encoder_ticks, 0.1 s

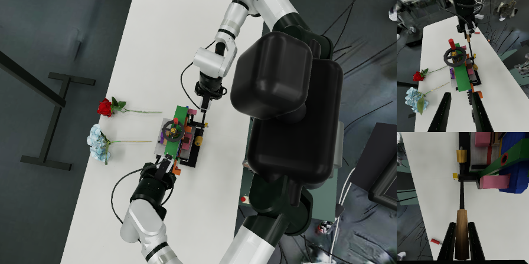R joints -57 -69 65 -128 119 -69 77, 241 -167 190, 0 15 -99, 100 -1 0, 20. L joints -62 88 -56 -104 -45 -54 3, 333 175 335, -5 -72 -70, -96 22 -17, 36. Camera 198 234 1250, 5 -22 -97, -98 -22 0
1394,1259,2788,587,3405,1262,2918,20,1337,3048,1412,860,1531,1430,2086,36

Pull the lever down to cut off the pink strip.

1385,1271,2790,586,3408,1244,2927,0,1337,3048,1412,860,1531,1430,2086,36
